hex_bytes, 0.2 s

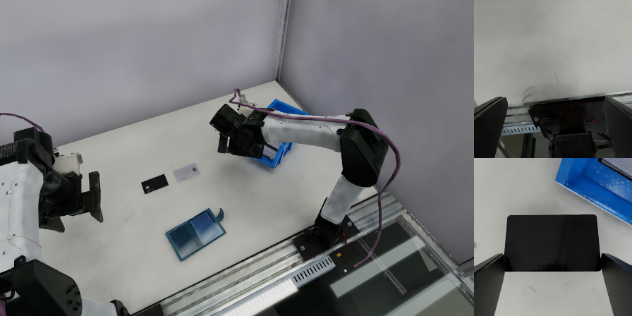R 7 682 569, -3 75 66, 99 12 -9, 85. L -381 615 290, -4 99 16, 96 -1 27, 87. Camera 815, 0 79 62, 100 0 0

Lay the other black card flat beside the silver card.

75A71B8B79558C75F410E800800800800800800002
